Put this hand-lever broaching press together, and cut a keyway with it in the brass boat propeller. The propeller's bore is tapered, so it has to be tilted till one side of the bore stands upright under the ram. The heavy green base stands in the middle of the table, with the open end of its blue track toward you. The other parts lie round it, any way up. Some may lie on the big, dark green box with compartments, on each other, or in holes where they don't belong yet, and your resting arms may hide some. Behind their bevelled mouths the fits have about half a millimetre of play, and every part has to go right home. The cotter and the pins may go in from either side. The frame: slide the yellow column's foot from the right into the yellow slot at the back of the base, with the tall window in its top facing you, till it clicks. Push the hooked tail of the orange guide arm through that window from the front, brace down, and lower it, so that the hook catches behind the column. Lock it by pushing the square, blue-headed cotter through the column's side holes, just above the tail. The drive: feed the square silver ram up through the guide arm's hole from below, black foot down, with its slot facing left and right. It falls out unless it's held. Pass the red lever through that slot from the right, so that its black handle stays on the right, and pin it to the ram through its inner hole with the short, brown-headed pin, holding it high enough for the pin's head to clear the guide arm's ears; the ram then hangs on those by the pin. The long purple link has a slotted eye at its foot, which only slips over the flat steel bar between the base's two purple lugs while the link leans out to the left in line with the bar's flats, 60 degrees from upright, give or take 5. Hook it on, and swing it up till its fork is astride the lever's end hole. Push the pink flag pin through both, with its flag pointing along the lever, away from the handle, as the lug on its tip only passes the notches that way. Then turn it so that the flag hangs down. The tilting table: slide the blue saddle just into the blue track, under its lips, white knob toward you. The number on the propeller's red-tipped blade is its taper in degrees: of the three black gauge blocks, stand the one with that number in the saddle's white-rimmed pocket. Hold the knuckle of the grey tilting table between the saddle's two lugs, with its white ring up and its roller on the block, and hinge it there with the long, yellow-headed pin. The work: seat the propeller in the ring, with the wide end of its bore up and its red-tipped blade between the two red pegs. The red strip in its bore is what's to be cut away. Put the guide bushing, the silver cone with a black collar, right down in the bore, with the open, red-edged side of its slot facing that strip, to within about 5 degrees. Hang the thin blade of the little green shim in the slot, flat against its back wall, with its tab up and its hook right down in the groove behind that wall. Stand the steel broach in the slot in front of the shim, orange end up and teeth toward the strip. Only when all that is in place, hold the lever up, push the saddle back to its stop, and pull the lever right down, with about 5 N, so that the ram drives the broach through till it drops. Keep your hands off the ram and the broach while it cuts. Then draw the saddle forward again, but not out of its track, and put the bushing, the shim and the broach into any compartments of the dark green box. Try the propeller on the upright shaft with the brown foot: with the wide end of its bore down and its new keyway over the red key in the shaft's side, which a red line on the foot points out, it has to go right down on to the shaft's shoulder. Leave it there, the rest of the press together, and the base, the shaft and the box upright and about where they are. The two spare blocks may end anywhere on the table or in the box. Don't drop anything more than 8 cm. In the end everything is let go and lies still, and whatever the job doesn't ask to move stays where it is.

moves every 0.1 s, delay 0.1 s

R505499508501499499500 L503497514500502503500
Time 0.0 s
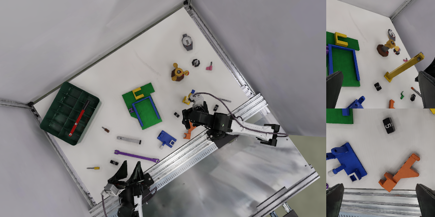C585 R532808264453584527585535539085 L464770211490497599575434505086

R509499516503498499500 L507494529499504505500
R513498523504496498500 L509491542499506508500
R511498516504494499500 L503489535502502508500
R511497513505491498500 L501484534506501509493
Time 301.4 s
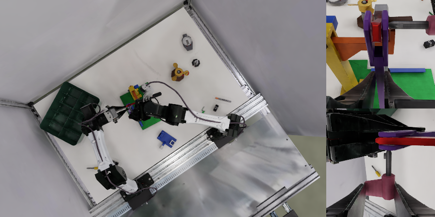C585 R461784267417554515555579528034 L457803272588509547547500412009

R499500502
R497500505
R497500505
R495500505
R494500507
R494499506500499500490
R492499507499499500490
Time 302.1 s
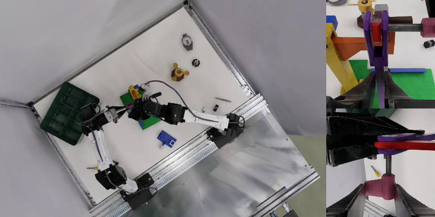C585 R461784268417554514556578528034 L457803272588509547547500412009

R491500508499499500490
R491500508
R500500500500500500490
R500500500
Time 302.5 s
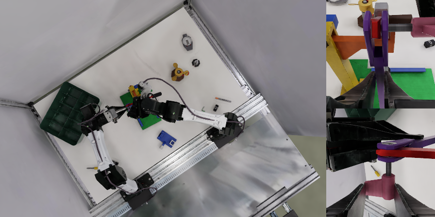C585 R459784270418555513557578527034 L456803272588509547547500412009

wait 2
R499499506501506506490
R498499511502512513490
R497497519504512509490
R496494525506511502490
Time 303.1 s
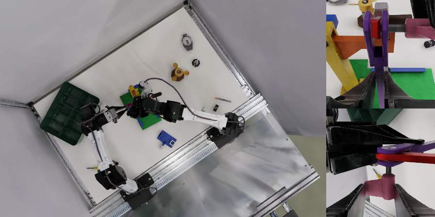C585 R459785270415551515553580527034 L456803272588509547547500412009

R496494525506506492490
R495494523506502488490
R495495522505505497490
R498495517504508507490
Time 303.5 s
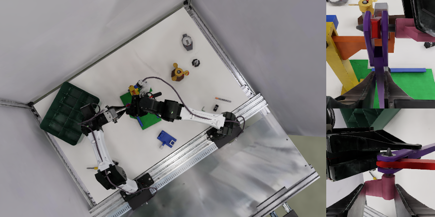C585 R458784273419557516559576528034 L456803272588509547547500412009

R500495513502511515490
R500495514501513519490
R498494516501510509490
R497494519502507499490
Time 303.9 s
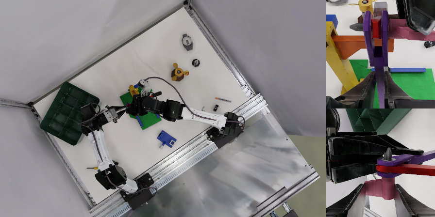C585 R458785273415549518553581528034 L456803272588510547547500412009

R496494520503503491490
R495495521505500487490
R496495521504503497490
R496495521504508507490
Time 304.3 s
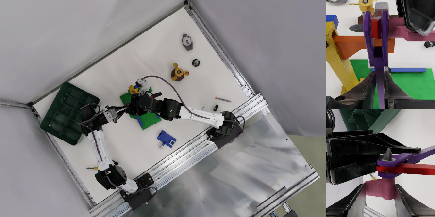C585 R457784273420558516560575528034 L456803272588510547547500412009

R497495522503510511490
R496494521503510510490
R496494521503510507490
R496494521502510506490
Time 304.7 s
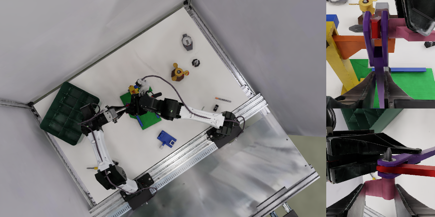C585 R457785273418555515557577529034 L456803272588510547547500412009

R497495517501508505490
R498496513501507504490
R498497510500505504490
R498498508500504504490
R499498505499503503490
R500499503498502502490
R500500500497501502490
R500500500497501502490
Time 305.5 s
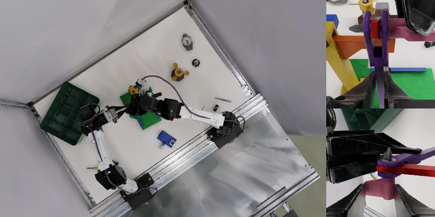C585 R457785273418555515557577529034 L456803272588510547547500412009

R500500500497501502490
R500500500498501502490
R500500500498502502490
R500500500498502502530
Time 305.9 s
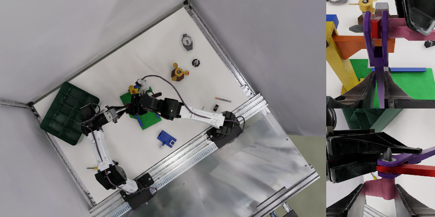C585 R457784273418555514557577529034 L456803272588510547547500412009

R500500501498502502530
R500500501498502501528
R501498501
R501496500
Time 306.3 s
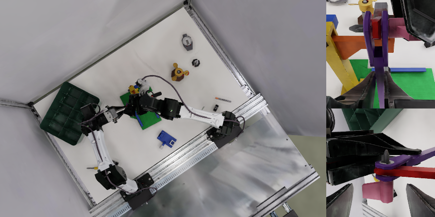C585 R457786273418555515557578528063 L456803272588510547547501412009

R501496500
R501497500
R501497500
R501497500
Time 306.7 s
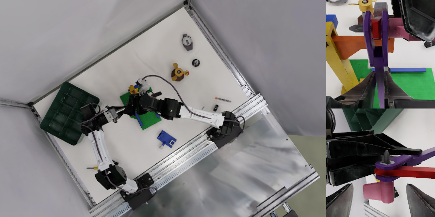C585 R457785273418555515557578526063 L456803272588510547547501412009

R501497500
R501497500
R501498500
R501498500
hold
L500500500499500500530
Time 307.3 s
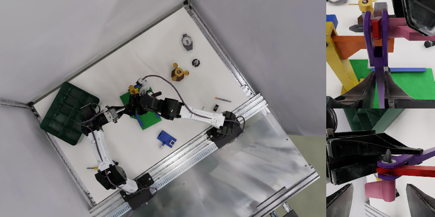C585 R457785273417554515556578526063 L456803272588510547547501412009

L500500500500500500530
L499500500500499500527
L495500500
L492501500
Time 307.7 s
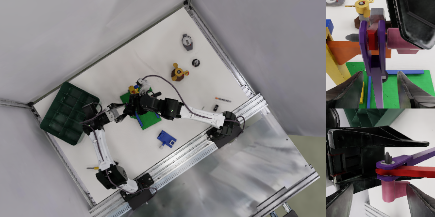C585 R457785273417554515556578526063 L459803272589510545546500411038

L493499500
L494498501
L495499500
L497500499
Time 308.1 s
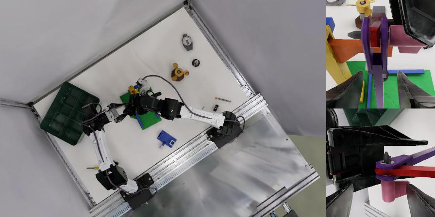C585 R457785273417554515556578526063 L458803272588509546546500411038

hold
hold
hold
R501500505 L499501502499500499500
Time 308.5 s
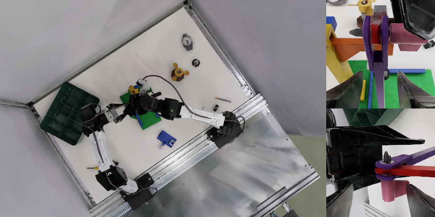C585 R457785273417555515556578526063 L457803272588509547547500412038

R502500509502501500500 L499502503498500499500
R506497509 L497496502
R511494506 L495490501
R517489500 L492483500
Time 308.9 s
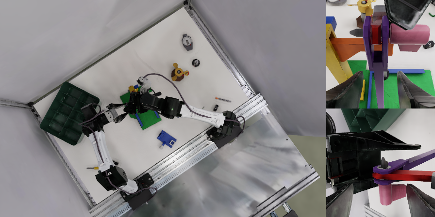C585 R458784276418554517557578526063 L457802272588509547547500412038

R521486497 L491480498
R525486492500498499500 L491482494497500499500
R526490489499497498500 L493484490496501498500
R519501490498497496500 L496492491495501497500
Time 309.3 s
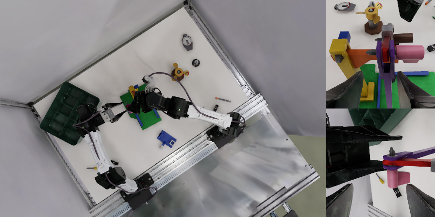C585 R464776276416551518554580527063 L454792272587510548548505412038

R511510492498497496500 L499500493495501497500
R504517494498497495500 L503509494494501496500
R501520495498497495500 L503510498495501497500
R501520495498497495500 L501510500496501497500
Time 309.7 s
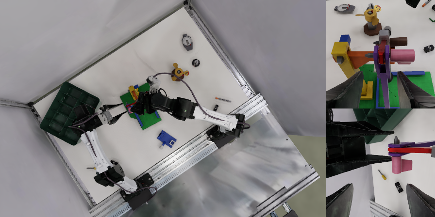C585 R468772275415550518553580527063 L453789270587510548547505412038

R500520496498498495500 L501510501496501497500
R500518497498498496500 L501509502496501497500
R499512498499499497500 L500505502
R499508499 L501498501
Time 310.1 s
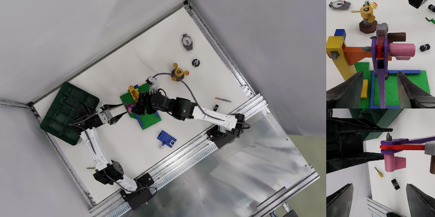C585 R468776274417553516555579526063 L453792270588510547547499412038

R498504500 L501494501
R498503501 L501495501
R498503501 L500497501
R498503501
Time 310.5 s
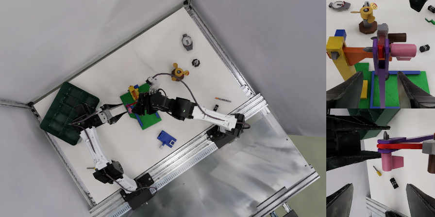C585 R468776274417554516556579526063 L453791270588509547547500412038

R498503501
R498502501
hold
hold
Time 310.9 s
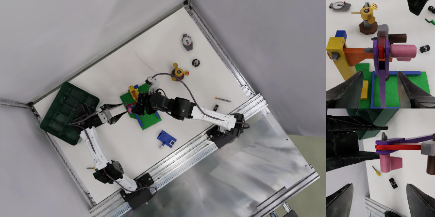C585 R468777274417554515556578526063 L453791270588509547547500412038

hold
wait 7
L507507488496500506500
L513514476491501510500
L514515474490501511500
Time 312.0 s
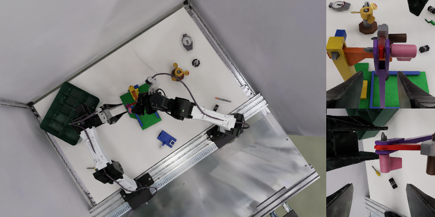C585 R468778274418554515557578526063 L453792269588510547547498412038

L515516469489502515505
L515521466487502517505
L512526468486502516500
L510529464485501517500
